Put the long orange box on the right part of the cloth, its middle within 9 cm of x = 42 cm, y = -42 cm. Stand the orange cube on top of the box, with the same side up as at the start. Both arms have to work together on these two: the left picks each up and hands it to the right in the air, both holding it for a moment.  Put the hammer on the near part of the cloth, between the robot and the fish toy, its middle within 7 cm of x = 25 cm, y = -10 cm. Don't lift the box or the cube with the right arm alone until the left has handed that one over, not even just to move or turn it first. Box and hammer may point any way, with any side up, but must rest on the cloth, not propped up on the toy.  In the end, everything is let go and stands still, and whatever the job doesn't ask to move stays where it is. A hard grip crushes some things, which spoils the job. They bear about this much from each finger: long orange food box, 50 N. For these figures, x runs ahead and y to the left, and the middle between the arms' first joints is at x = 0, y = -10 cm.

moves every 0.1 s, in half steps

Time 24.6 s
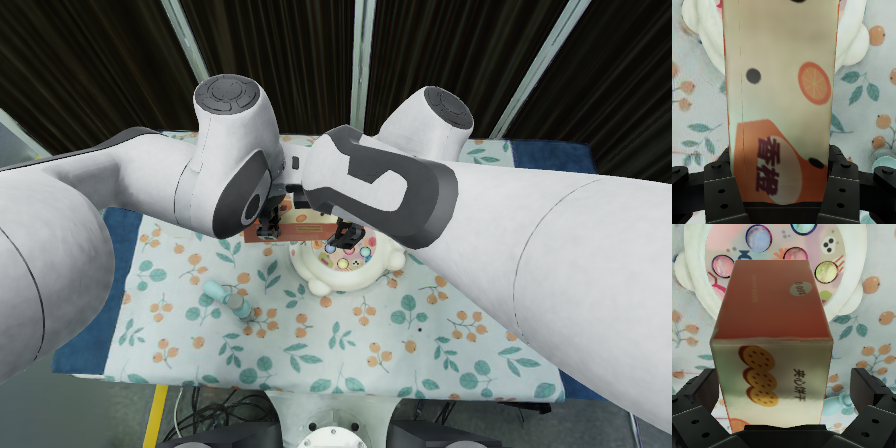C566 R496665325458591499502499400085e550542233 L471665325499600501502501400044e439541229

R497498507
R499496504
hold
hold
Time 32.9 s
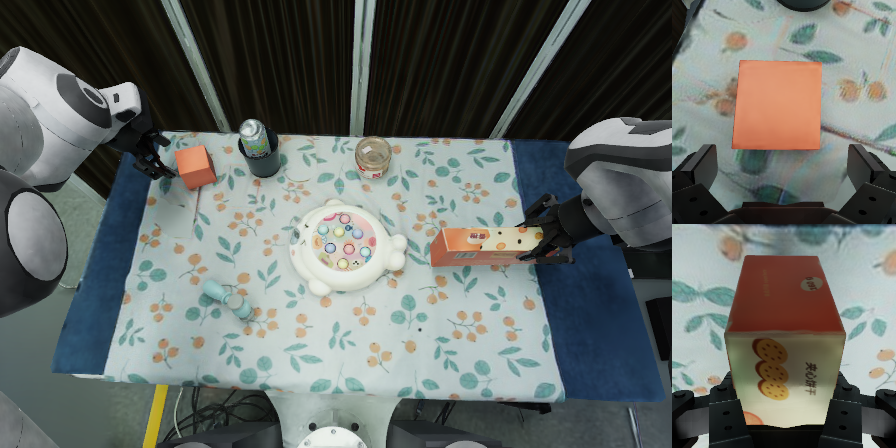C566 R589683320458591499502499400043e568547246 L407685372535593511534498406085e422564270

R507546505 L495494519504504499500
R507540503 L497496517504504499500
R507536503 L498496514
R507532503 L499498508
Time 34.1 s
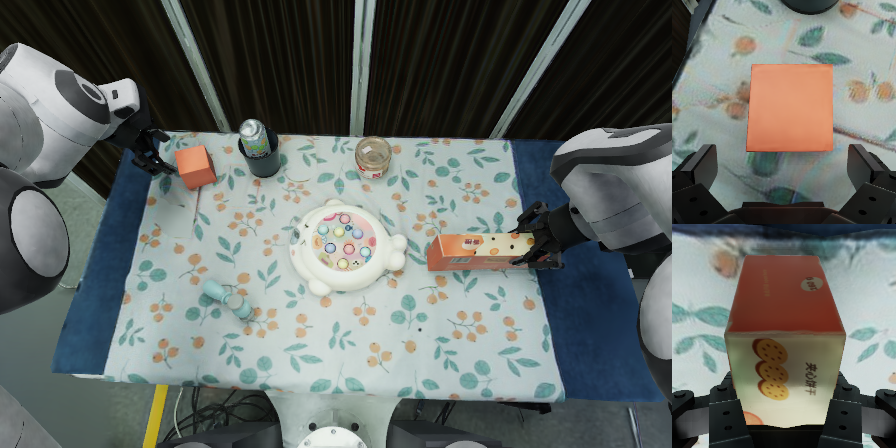C566 R590691320458591498502499400043e569550253 L407684374536593512533500405085e421565271

R506510501
R506510501
R504508499
R502504500
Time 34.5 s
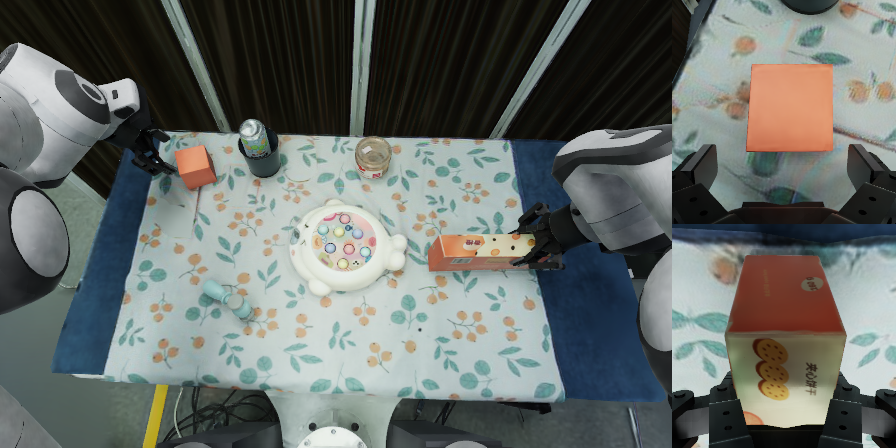C566 R590693320458591499502499400043e569550253 L407684374536593512533500405085e421565271

hold
hold
hold
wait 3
R498498500500502500535 L506518497
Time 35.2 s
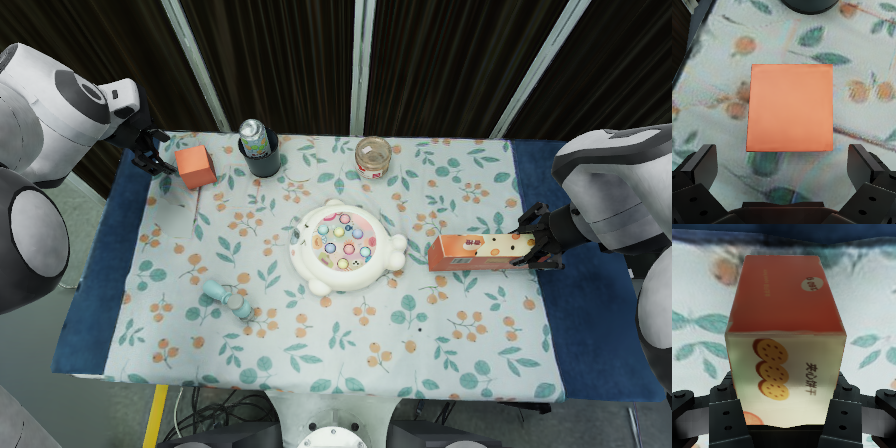C566 R590693320458591499502499400043e569551254 L407684374536593512533500405085e421566272

R498498500500502500535 L512536496500502502500
R500498500500500500535 L518554499
R500498498500500500528 L519562503
R500500498500500500519 L513554506
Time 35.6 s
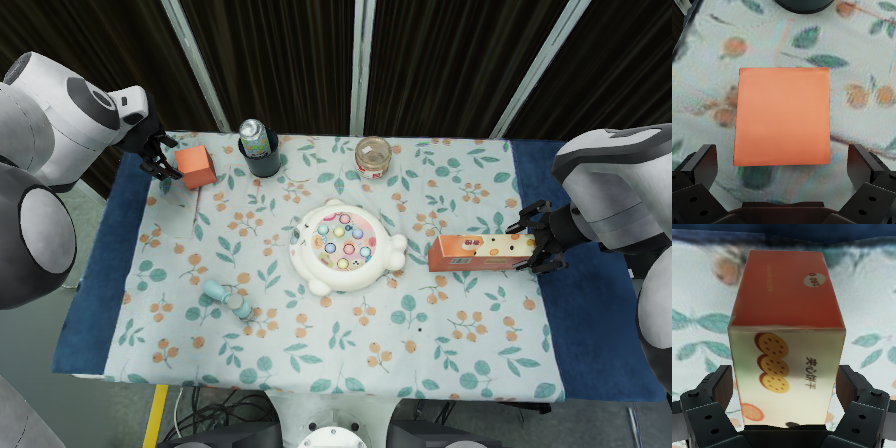C566 R590693321458591499502500400072e569551254 L410690374537592511532498405085e421567273

R499500496500500500511 L510548509
L506540509
L504534512
L504530512
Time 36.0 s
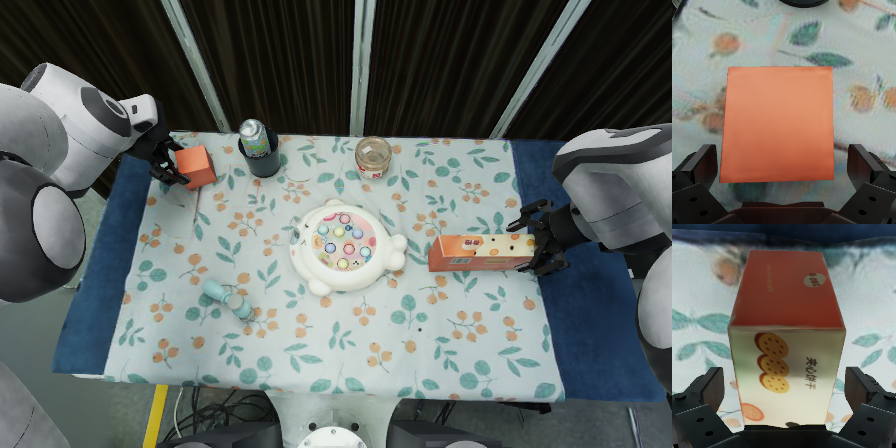C566 R590693321458591499502500400078e569551254 L411695373537592510532498405085e421569275

L504528512
L504528512
L504528512
L502528512
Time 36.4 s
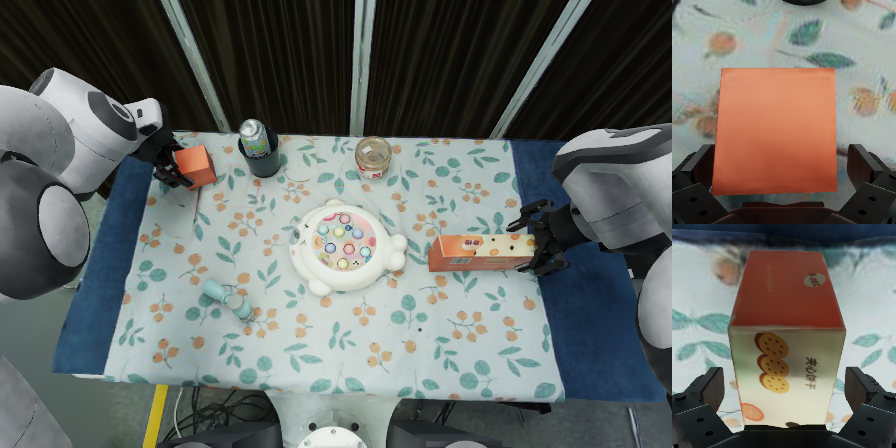C566 R590693321458591499502500400078e569551254 L412697374537592510532498405085e421571276

L500522510
L498518511
L498512512
L496510513
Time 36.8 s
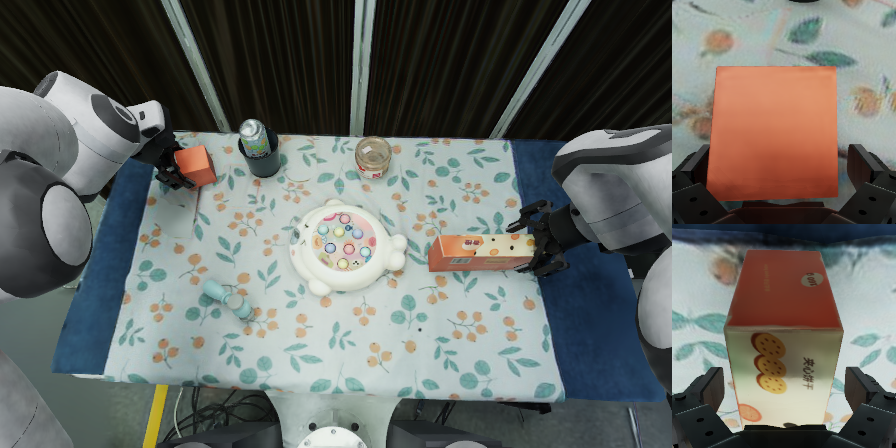C566 R590693320457590499502499400078e569551254 L413699373537592510532498405085e422571277

L496510513
L496510513
L498510511
L499508508
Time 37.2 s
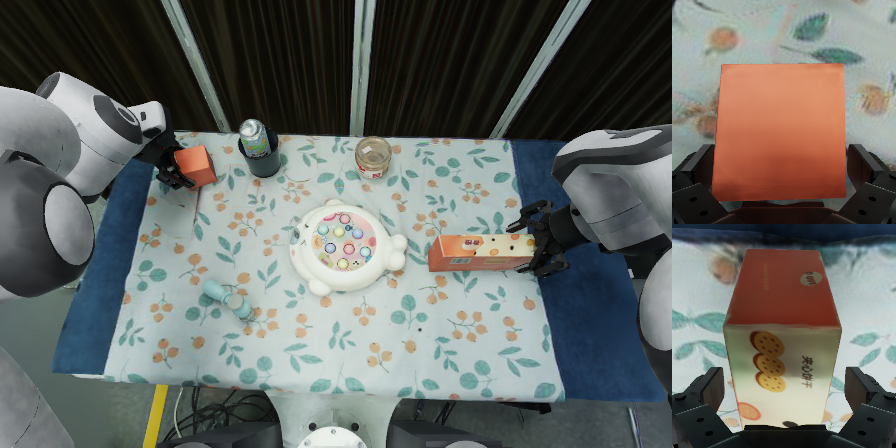C566 R590693320457590499502500400078e569550253 L412699374536593512532500405085e422572277

L501504506
hold
hold
hold
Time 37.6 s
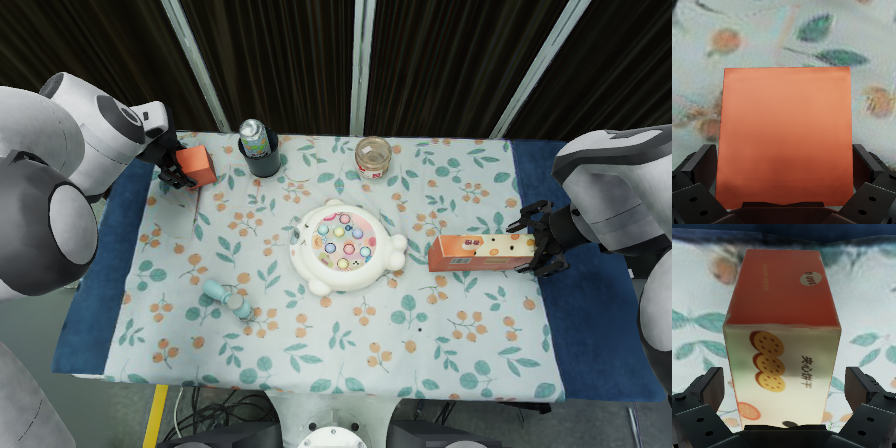C566 R590693320458591499502500400078e569550253 L413700375535593512532500405085e422572277

hold
hold
L497500496
hold
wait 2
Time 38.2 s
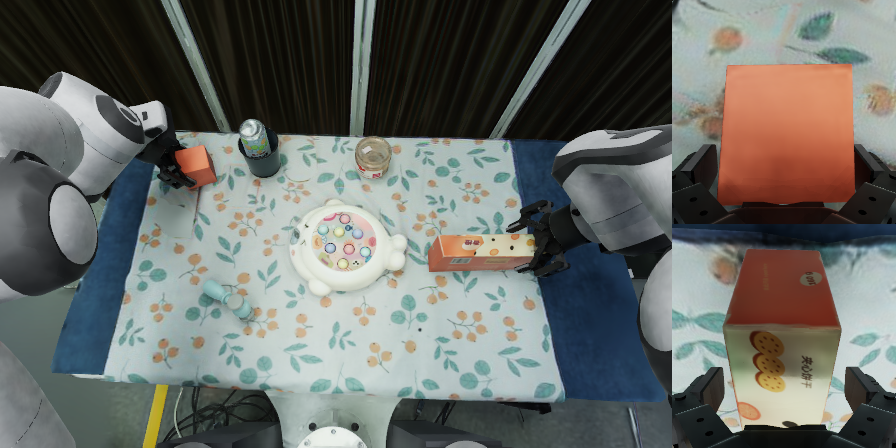C566 R590693320458591499502500400078e569550253 L412700375535593512532500405085e422572277

hold
hold
L502500498500500498460
L502500498500500498460
L502500498500500500460
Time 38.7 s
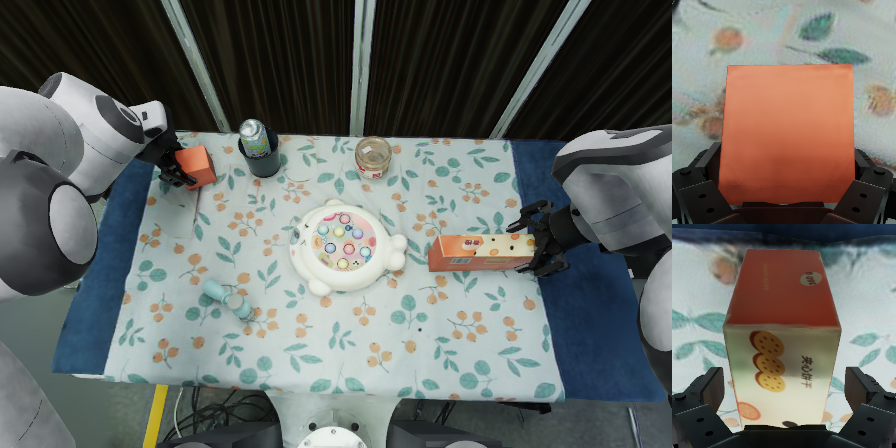C566 R590693320458591499502500400078e569550253 L412700375535593512532500405068e422572277

L502500498500500500460
L502500498498500500460
L502500498498500500460
L502500498498500500460
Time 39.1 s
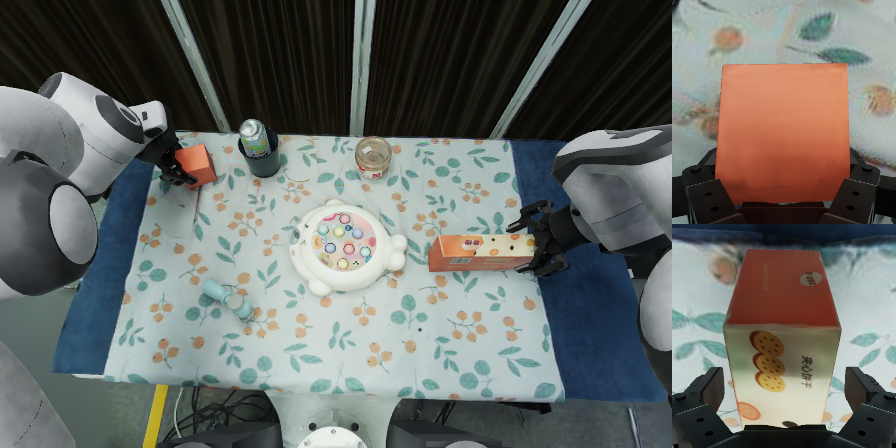C566 R590693320458591499502500400078e569550253 L412700375535593512532500405062e422572277

L502500498500500500460
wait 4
R500474502 L501470496500502500490
R500450502 L501442496
R480412501498500502507 L512396490498506500490
R459382497497500505507 L521358480498510500490
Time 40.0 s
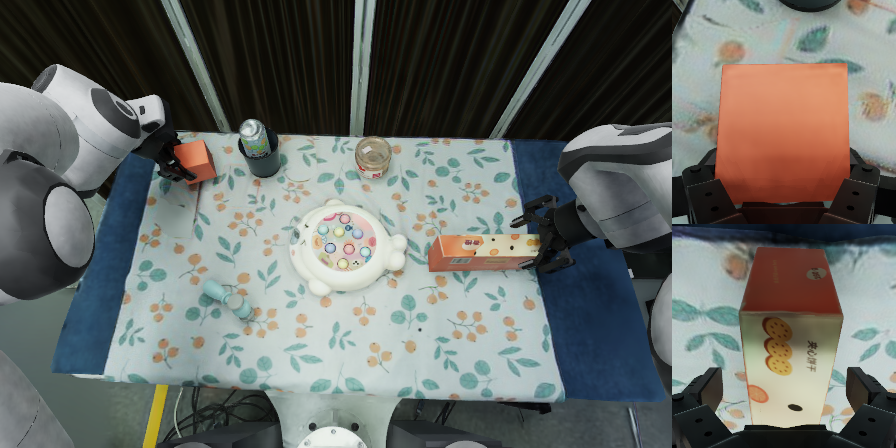C566 R591687322458591500503501400083e569548250 L414694376536593512530501404062e423569275

R430390492495502507505 L535360468498510500490
R411412487495502507500 L547376456498508502490
R397440481493502505500 L553402444496506503490
R417466477492502503500 L542438448494502503490
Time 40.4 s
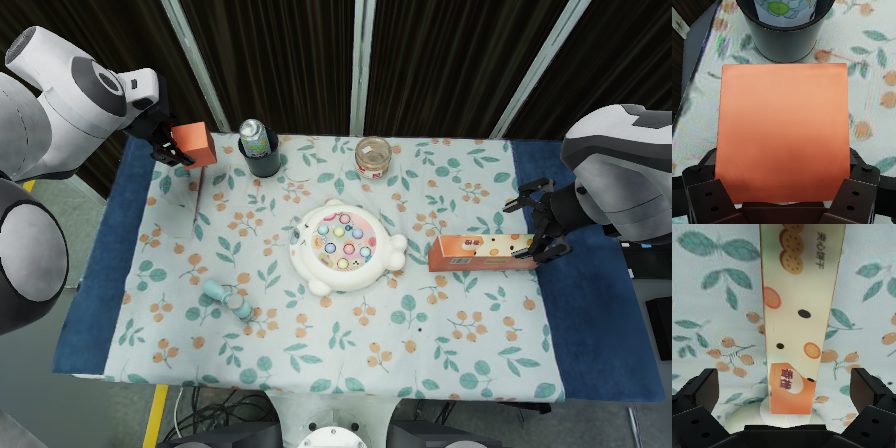C566 R580675323455589502502503400085e567544239 L421676373537592511524502403062e426560267

R417472479490502504500 L548456445494502503490
R418472483492502503500 L555468442496502503490
R411468487492502503500 L566470436496504503490
R425472488494502503500 L554472446
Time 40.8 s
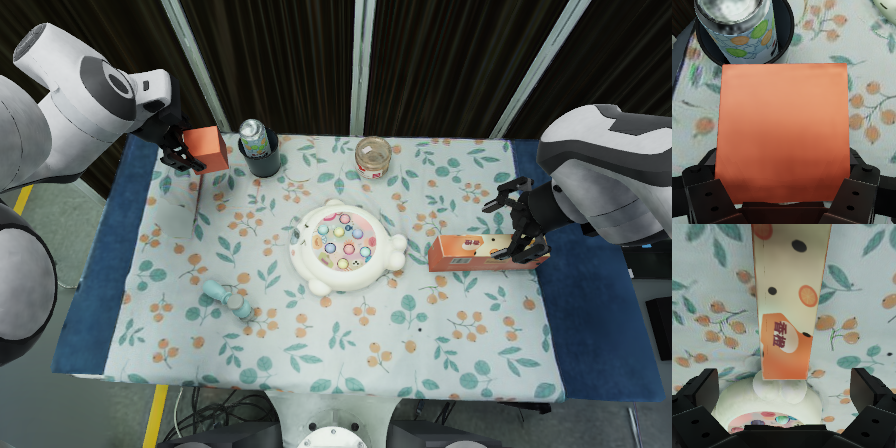C566 R569672321453588500503501400085e565542234 L430672367538592508520500402062e429555261

R419470489494504503500 L558476448499502504490
R417468492495504505500 L562482447
R407466491497506505500 L569488442501502506490
R422470493497506505500 L557490452
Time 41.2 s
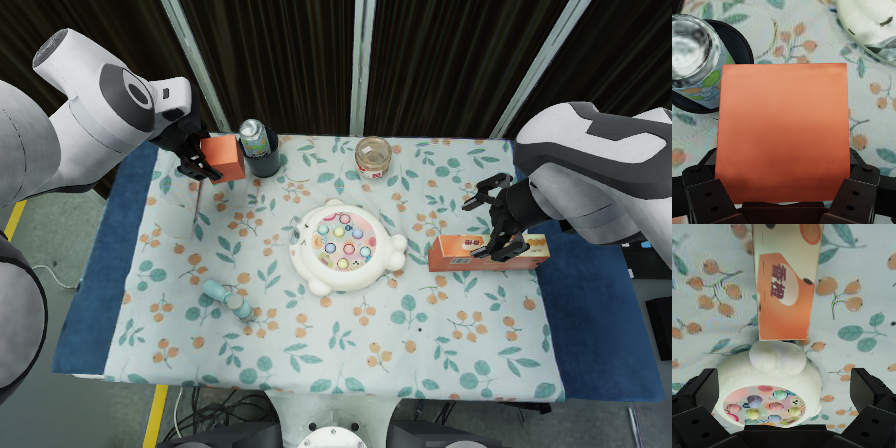C566 R558668321452588499504501400085e563541230 L440671360539592506517499401062e431552256

R418470494497506505500 L559490452
R416470494497506505500 L560488449503500506490
R408468495497506505500 L568488446
R424474495496506503500 L555488454503500504490
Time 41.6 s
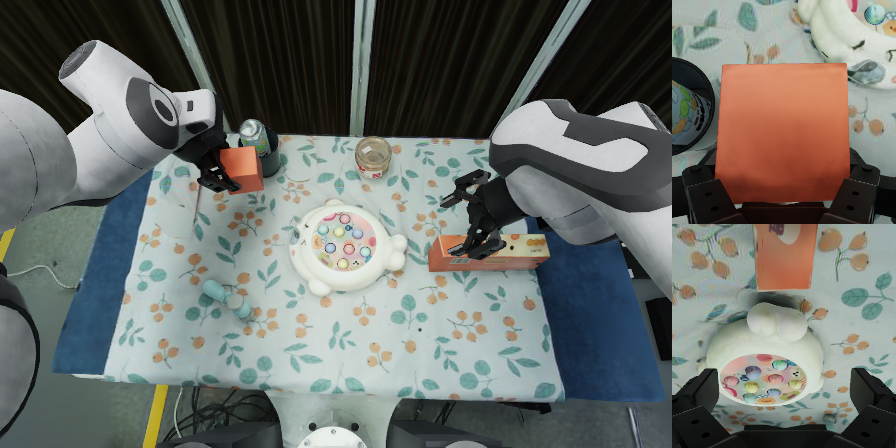C566 R547664320450586498504500400085e562540226 L450671354538592505514499401062e434549251

R422472495496506503500 L559488454
R418472494499506504500 L563488453503500504490
R410468495499506504500 L571490450
R424474495498506502500 L558490458
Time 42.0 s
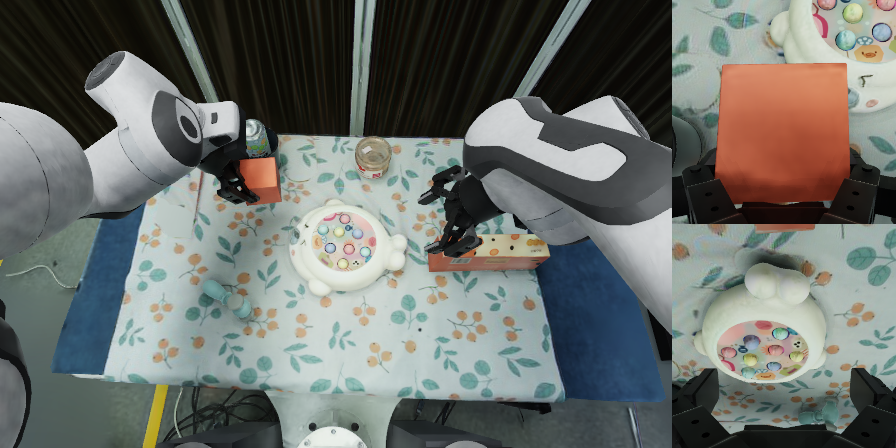C566 R536660320448585498504501400085e560540223 L460671347538593503511499401062e436547247

R430476494496506503500 L562488457504498501490
R436478495496506503500 L563488455504500501490
R434478495496506503500 L573488449
R444482495496506503500 L558490460
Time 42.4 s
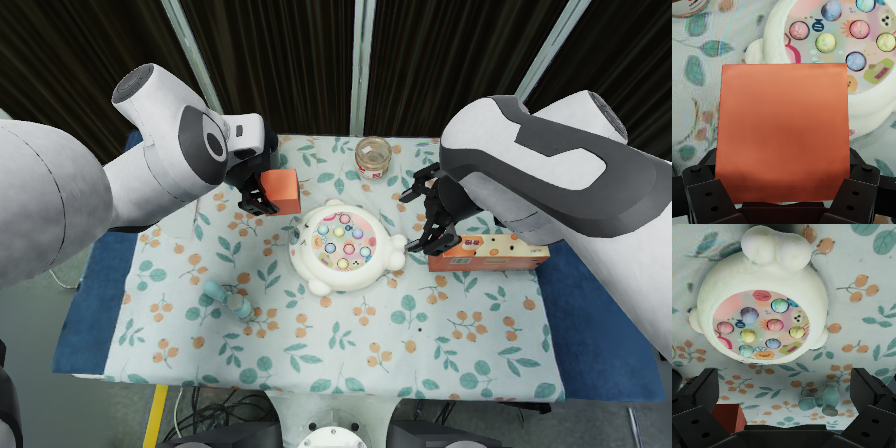C566 R528657320446584498504500400085e560540221 L471671341538593502508499400062e438545243

R453484498498506500500 L562490457502498502490
R463488498498506500500 L563490455502498502490
R467488497498506500500 L571490452504500501490
R473490496496506501500 L556490462
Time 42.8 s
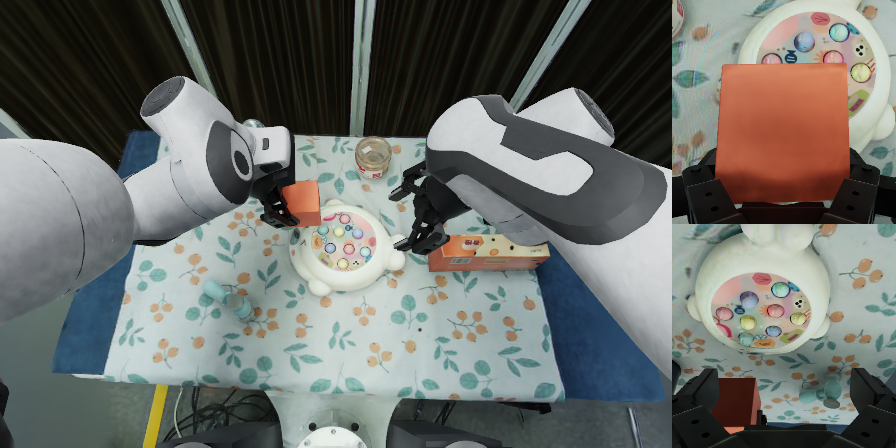C566 R523656320446584498504501400085e559540220 L481671334538593501505499400062e440544240

R477492498496506501500 L560490459505498503490
R481494497498506500500 L562490457505498503490
R484494499498506500500 L567490454502498502490
R486494498498506500500 L558490462
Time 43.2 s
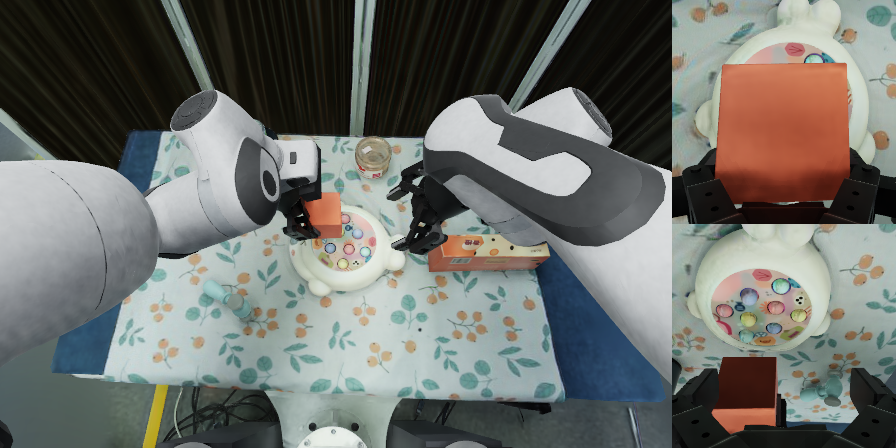C566 R523656320446584499503501400085e559540220 L491670328537593500503499400062e442544237

R485496496 L551492465504498501490
R487496496 L542492473
R491498495 L536492476
R498498498 L531492479504496501490
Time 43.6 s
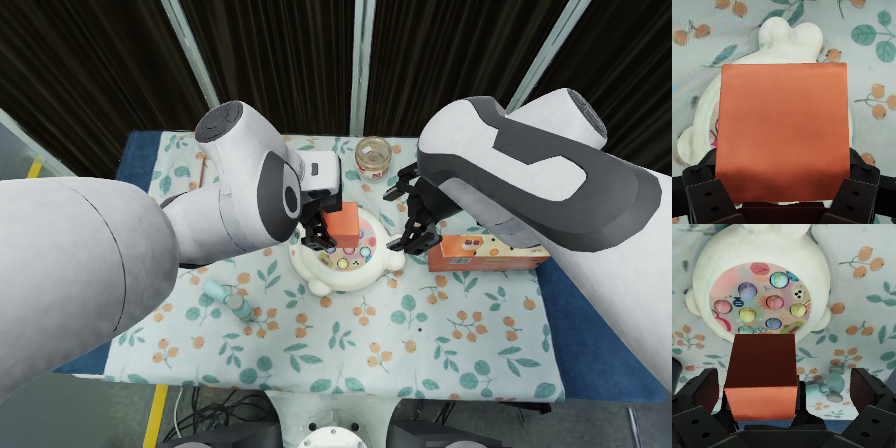C566 R521655319446584499501500400085e559540219 L498670324537593500501499400062e443543235

R500500500 L525492482
L520492485
L512492490504494501490
L511492492502494502490
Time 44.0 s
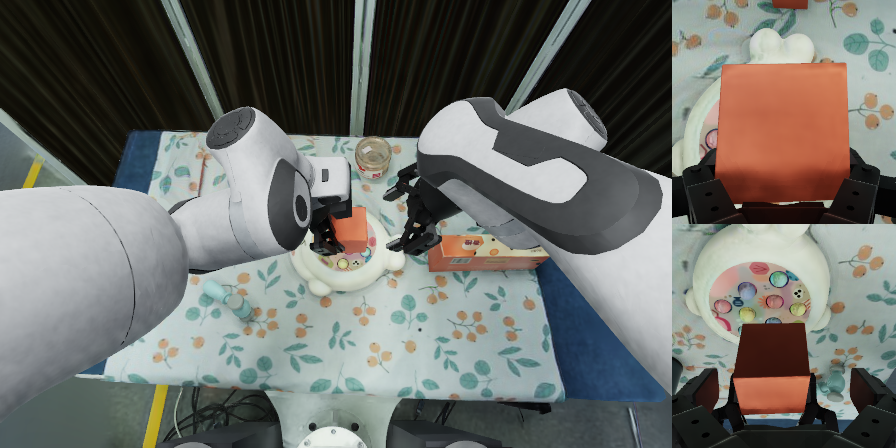C566 R521655319446584499501500400085e559540219 L502670321537593499500499400062e444543235

L513492492
L515492491504496501490
L516492489
L513492492
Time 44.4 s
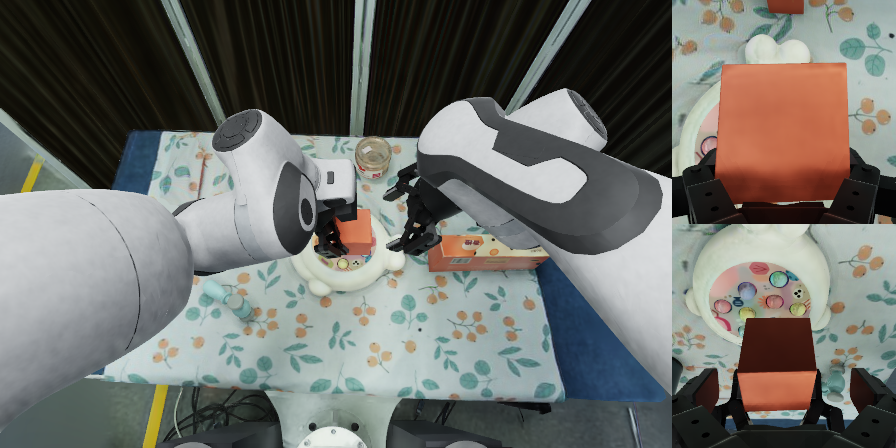C566 R521655319446584499501500400085e559540219 L504670320537593499500499400062e444543234

L507492495504494501490
L504492497502494502490
L500490500502494502490
L500490500502494502490
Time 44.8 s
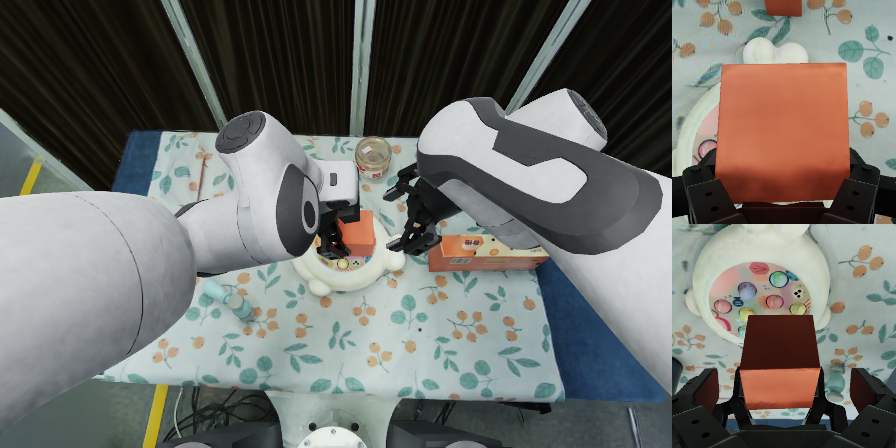C566 R521655319446584499501500400085e559540219 L504670320537593499500499400062e444543234

L500492500504494501490
L500492500
L498496498
L496498499
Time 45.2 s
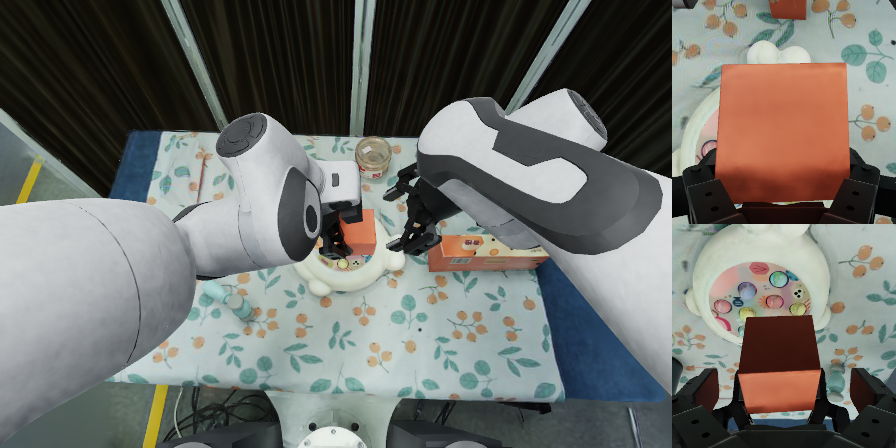C566 R521655319446584499501500400085e559540219 L505669320537593502502501400062e444543233

L496500501
L496502501
hold
hold
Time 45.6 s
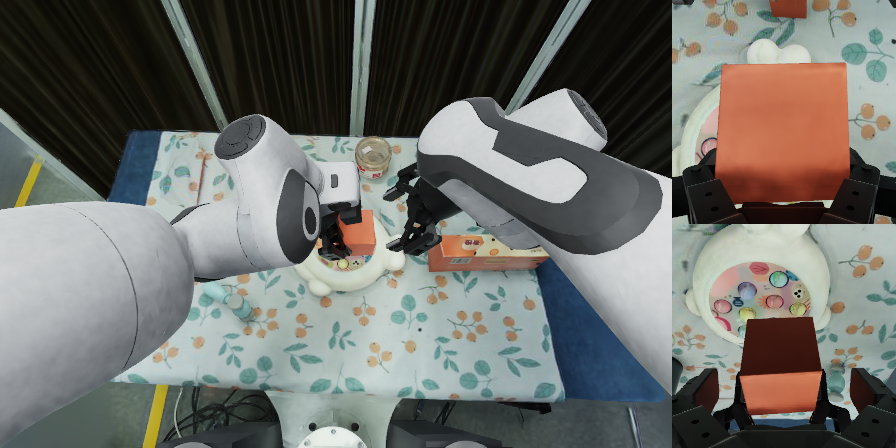C566 R521655319446584499501500400085e559540219 L504669319537593502503501400062e444543232

hold
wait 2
R497508505
R491514510500496500500
R481530509
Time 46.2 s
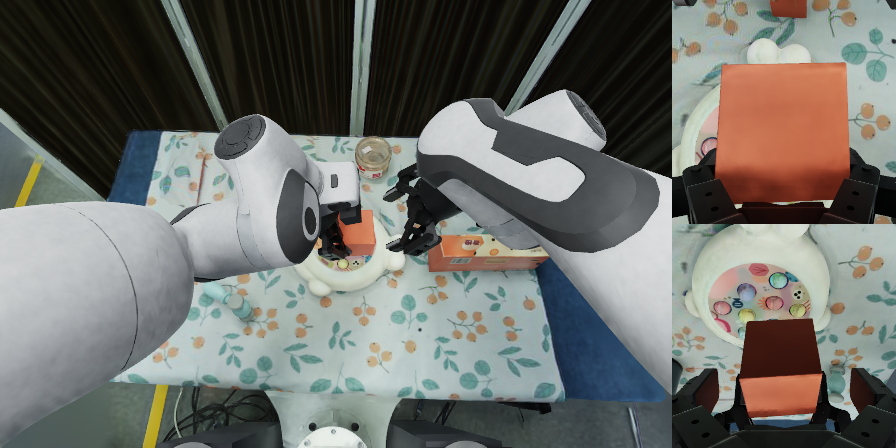C566 R521656319446584499501499400085e559540220 L504669319537593502503501400062e444543232

R471542509
R463548508
R461548507
R465542506
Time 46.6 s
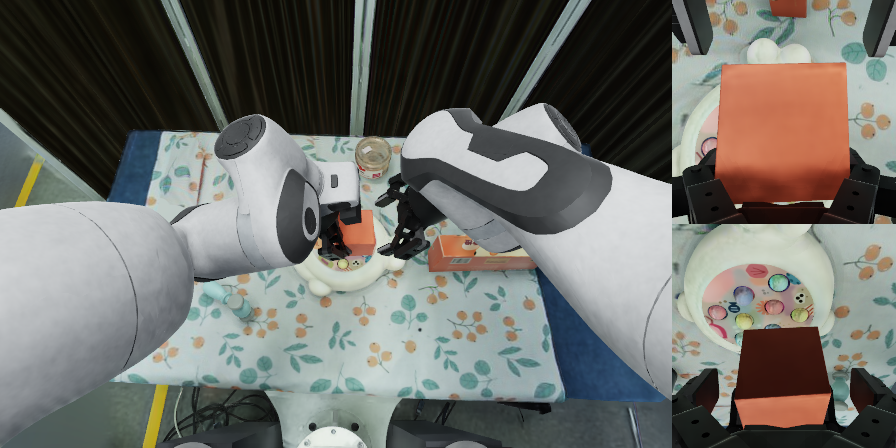C566 R517663319446584499501499400085e557540225 L504669319537593502502501400062e444543232

R475526506
R479518506
R481514507
R479514508
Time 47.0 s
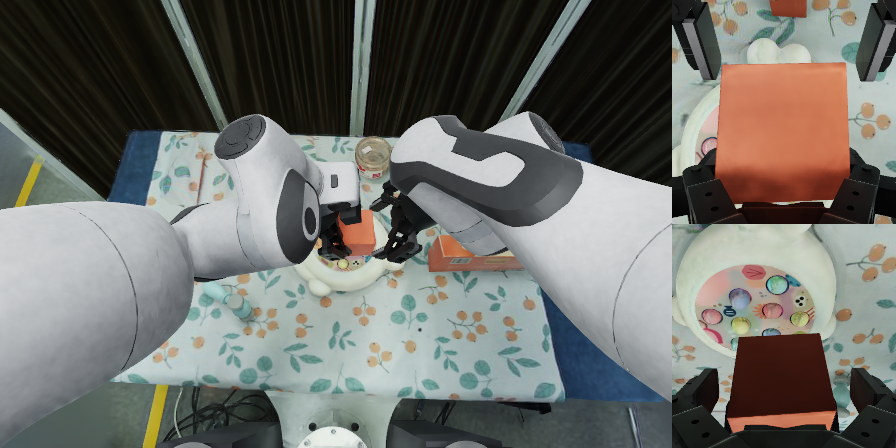C566 R515666319446584498501499400085e556541228 L504669319537593502502501400062e444543232

R479516508
R479516506
R479516506
R481512505
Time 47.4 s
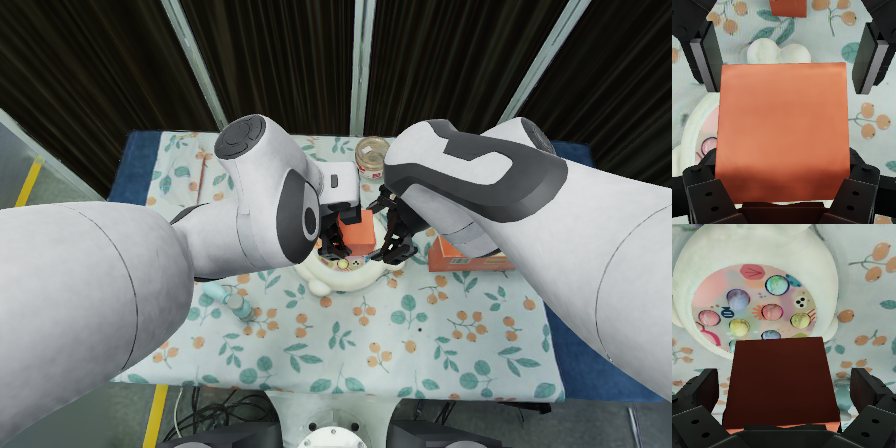C566 R514668319446584498501499400085e556541229 L504669319537593502502501400062e444543232

R483510505
R485506507
R487502506
R487500506502498500460
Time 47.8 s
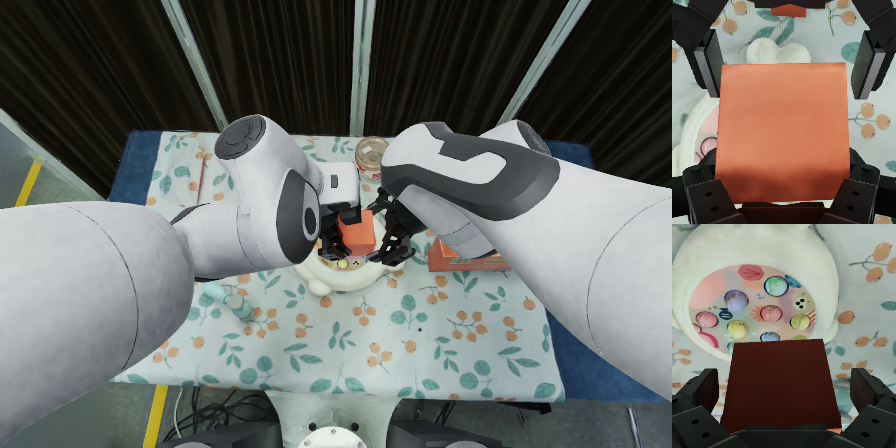C566 R514669319446584498501498400084e555541230 L504669319537593502502501400062e444543232

R487500506502498500460
R487498506502498500460
R489500506502498500460
R490500502500496502460
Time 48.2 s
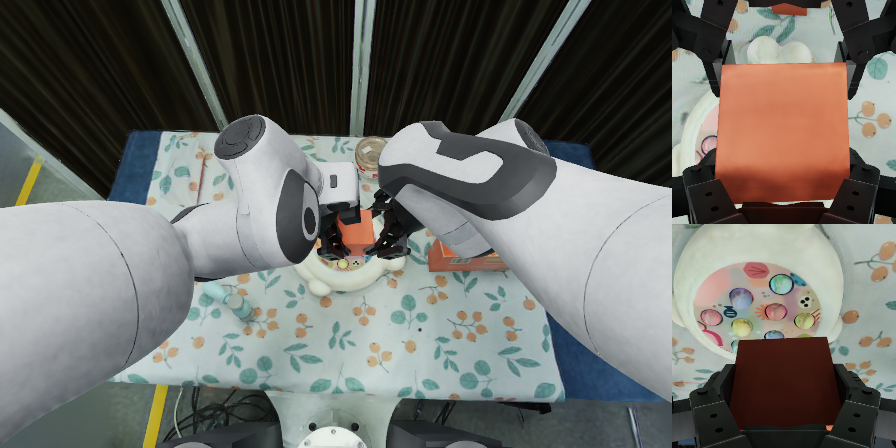C566 R513669320446584499501500400060e555541230 L504670320536593502503501400062e444543233

R492500499500498502460 L502498502
R492500499500498500460 L504496499
R493500497500498500460 L506496499
R493500497 L506496499
R495500497 L506496499
R495500497 L508496499
R495500497 L508496499
R495500497 L508496499
R495500497 L508496499
R495500497 L508496499
R495500497 L508496499
R495500497 L508496499
R495500497 L508496499
R495500497 L508496499
R495500497 L508496499
R495500497 L508496499
R495500497 L508496499
R495500497 L508496499
R495500497 L508496499
R495500497 L508496499
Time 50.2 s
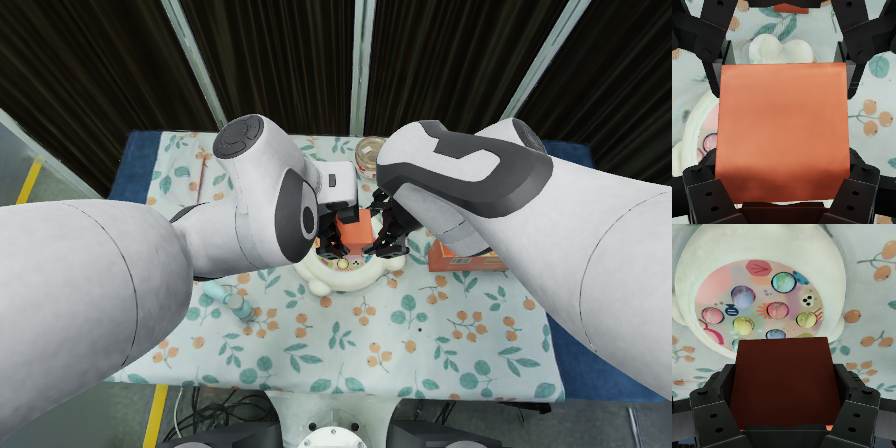C566 R512669320446584499502500400060e555541231 L503670320536593502503501400062e444543233

R495500497 L508496499498502498523
R495500497 L508496497498502498523
R495500497 L508496497498502498523
L504498497498500498517
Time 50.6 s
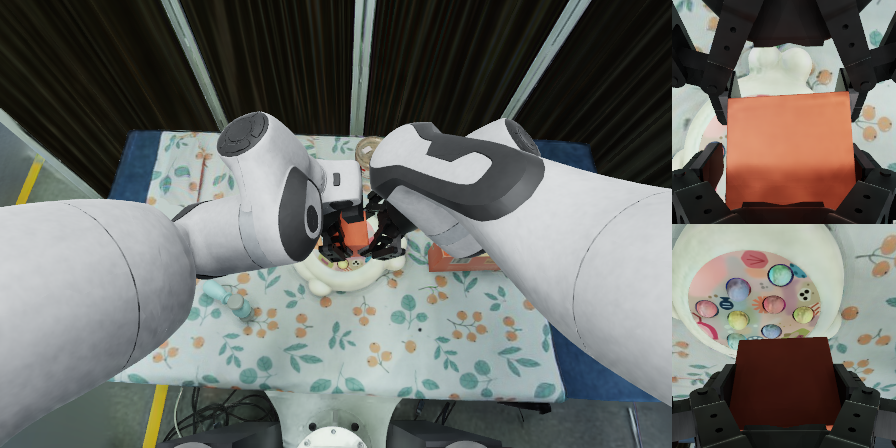C566 R510669319446584498504500400060e554541231 L506668320537593502501502400081e444543233

R513498504 L491504497498498500508
R519498507 L485510496
R519496507 L484510499
R517498505 L486508498
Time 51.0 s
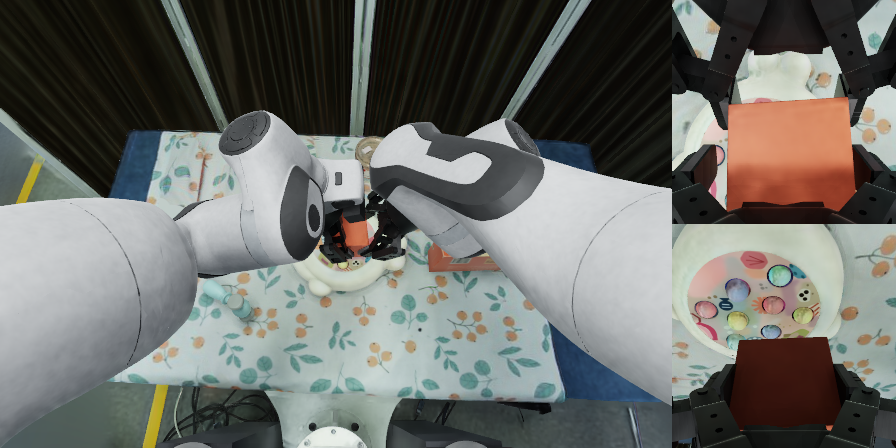C566 R511670320446584498503500400060e554541231 L506669320537593501501501400085e444543233

R511498504 L486506498
R504498501 L491504497
L495502497
R498498498
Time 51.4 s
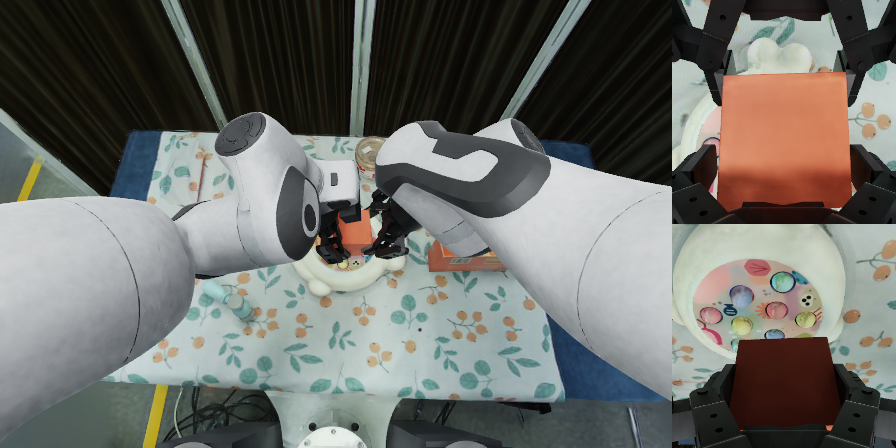C566 R512670320446584499502500400060e555541231 L504670320537593501502500400085e444543233

R522496498 L489474498
R544496499 L479448497
R573496498 L453434498503506504500
R590496493 L429428498503512508500
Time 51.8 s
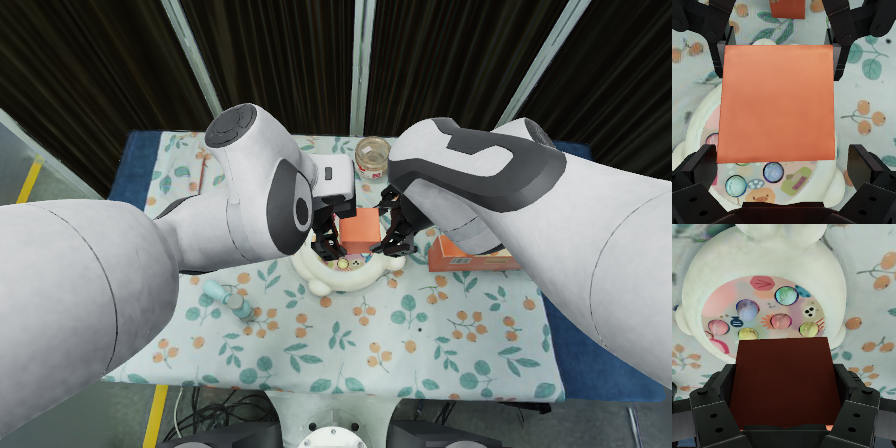C566 R518670321446584500500499400060e556541231 L502665320537593500501500400085e442542230

R600496489500494500490 L412432495504518512500
R571494488500492500490 L430454492504514510500
R567492487500492500490 L428476482506520511479
R568492484500492500490 L422496471507526515479
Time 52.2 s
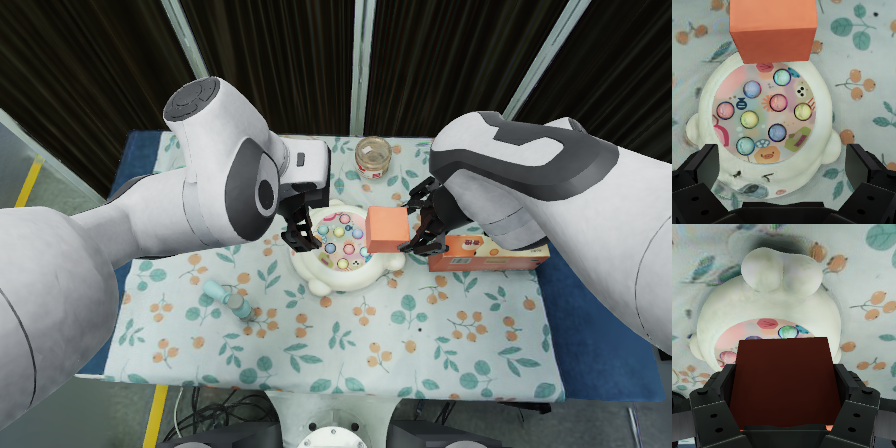C566 R530670322446584500499499400060e558541231 L491658320533594499495501400078e439540223

R581492486500492500490 L409506465507530517482
R565492489502492500490 L426504472507524515491
R567492491502492500490 L429510463506524513500
R571492490502492498490 L431516451507526515500
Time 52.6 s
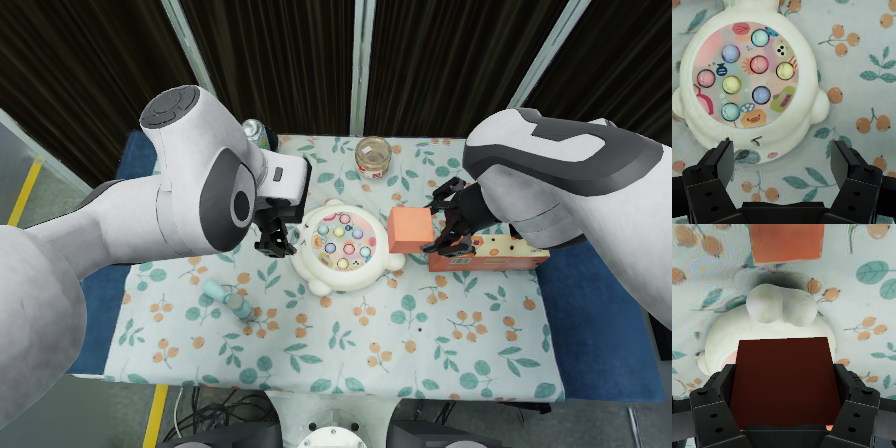C566 R541670321446584500499500400060e560541231 L481660316527596498484502401064e437540219

R580492491500492498490 L427524439507530517500
R565492491500492500490 L441518449506524513500
R569494490500492500490 L437518450506524513500
R574496492500492500490 L432520449509526515500
